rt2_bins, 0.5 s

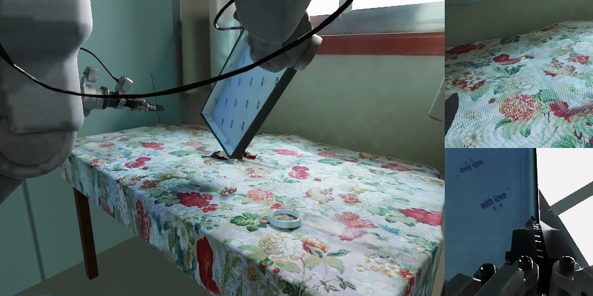R 500 -214 400, 83 53 15, 15 -49 86, 2. L 425 219 163, 96 -12 -24, -13 -99 -3, 100. Camera -150 -669 327, 68 68 -29, 71 -71 0

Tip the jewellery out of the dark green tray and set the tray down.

0 152 84 97 153 176 127 255 128 128 128 128 128 128 0
